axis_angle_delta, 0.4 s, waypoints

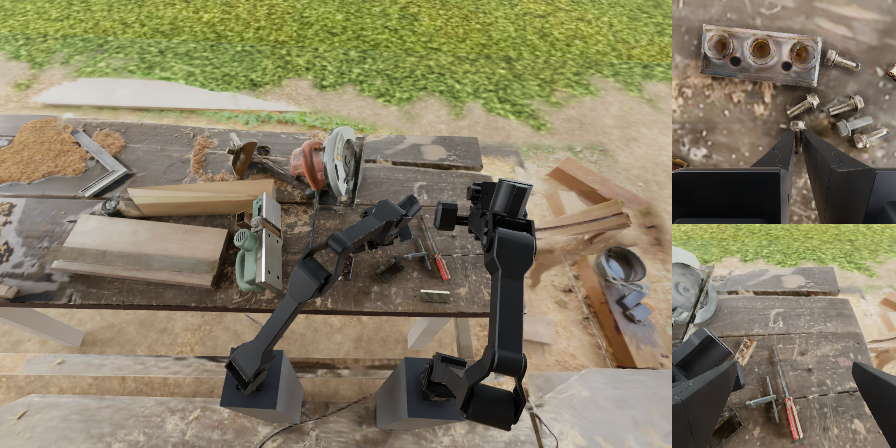R 345 -276 290, 77 -1 -64, -3 -100 -1, 86. L 401 -83 15, 26 11 -96, 34 -94 -2, 5. Camera -134 17 965, 53 2 -85, 5 -100 1

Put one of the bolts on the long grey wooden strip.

right position: 0.0 0.0 0.0; rotation: -0.85 0.09 0.52 0.9; gripper: 8.6
left position: -0.3 -0.1 0.9; rotation: -0.80 -0.54 -0.26 0.5; gripper: 0.0
